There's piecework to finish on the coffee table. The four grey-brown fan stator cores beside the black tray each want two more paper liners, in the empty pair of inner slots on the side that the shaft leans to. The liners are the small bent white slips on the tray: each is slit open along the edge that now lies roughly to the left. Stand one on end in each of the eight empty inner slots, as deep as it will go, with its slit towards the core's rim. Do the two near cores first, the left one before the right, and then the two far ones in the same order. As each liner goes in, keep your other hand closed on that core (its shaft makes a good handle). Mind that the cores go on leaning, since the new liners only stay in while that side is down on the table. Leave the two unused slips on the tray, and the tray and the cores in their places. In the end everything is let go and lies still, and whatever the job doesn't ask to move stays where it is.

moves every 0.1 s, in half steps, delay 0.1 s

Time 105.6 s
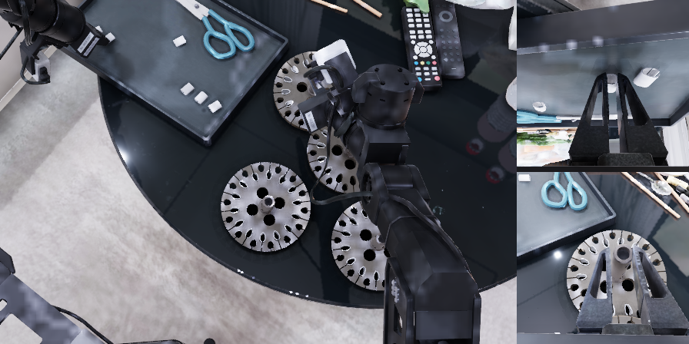C569 R521667352469541586590483541017 L434691384534589531432500573008

R497504500 L500474503
L498480501
L500480503
L500480503
L500480503
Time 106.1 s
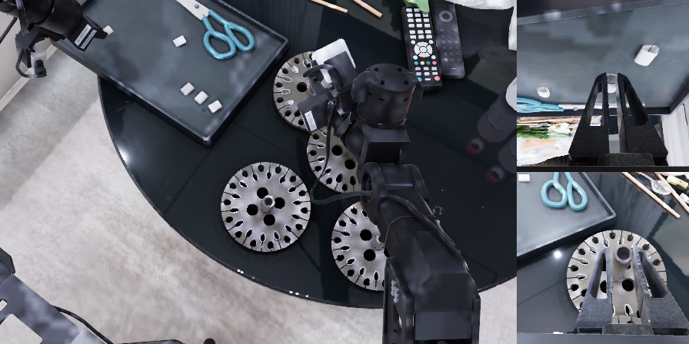C569 R521667352469541586590483541017 L434687384534589531432500573008

L500482503
L498488504
L498494504
L497496502
L498496501
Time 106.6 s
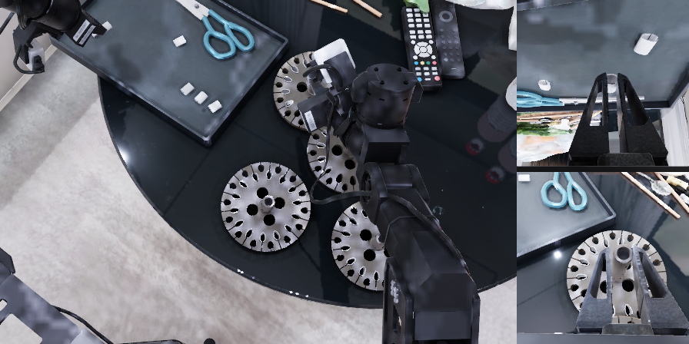C569 R521667352469541586590483541017 L434685384534589532432500573008

L498498501
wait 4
L500498500516544515500
L500498500532584531500
L500500500536594533500
L501500502536594533500
L500500500536594533500
L498500501537594535500
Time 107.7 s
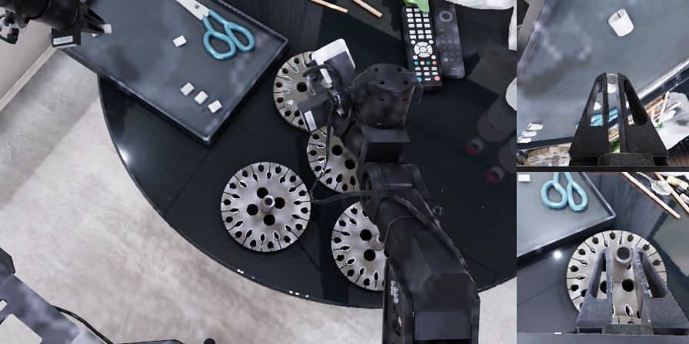C569 R521667352469541586590483541017 L434684384534589531506464593008

L498502501537594535500
L500502500537594535500
L523500488524570520500
L546498479512544506500
L562496473510538500500
